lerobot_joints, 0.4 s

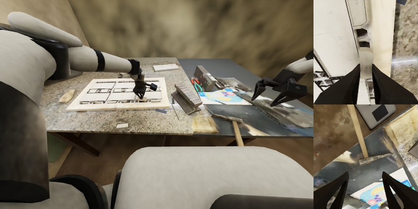R joints -98 71 -97 -62 8 -77 -76, 346 -420 195, -13 9 -99, 58 82 0, 64. L joints -87 33 -91 -77 19 25 -62, 537 165 60, 0 1 -100, -99 11 0, 22. Torso joints 694. Base. Camera 63 59 468, 70 0 -72, -1 -100 0
{"right_j1.pos": -98.1, "right_j2.pos": 71.2, "right_j3.pos": -96.9, "right_j4.pos": -61.6, "right_j5.pos": 7.9, "right_j6.pos": -76.9, "right_j7.pos": -75.9, "right_grip.pos": 71, "left_j1.pos": -86.6, "left_j2.pos": 33.0, "left_j3.pos": -91.3, "left_j4.pos": -77.4, "left_j5.pos": 18.7, "left_j6.pos": 24.5, "left_j7.pos": -61.5, "left_grip.pos": 24, "t1.pos": 693.7, "forward.pos": 0.0, "left.pos": 0.0, "turn_left.pos": 0.0}

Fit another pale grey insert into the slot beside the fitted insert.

{"right_j1.pos": -98.1, "right_j2.pos": 71.2, "right_j3.pos": -96.9, "right_j4.pos": -61.6, "right_j5.pos": 7.9, "right_j6.pos": -76.9, "right_j7.pos": -75.9, "right_grip.pos": 72, "left_j1.pos": -85.9, "left_j2.pos": 31.6, "left_j3.pos": -90.2, "left_j4.pos": -77.4, "left_j5.pos": 23.1, "left_j6.pos": 33.7, "left_j7.pos": -59.2, "left_grip.pos": 13, "t1.pos": 693.7, "forward.pos": -0.1, "left.pos": -0.1, "turn_left.pos": 0.0}
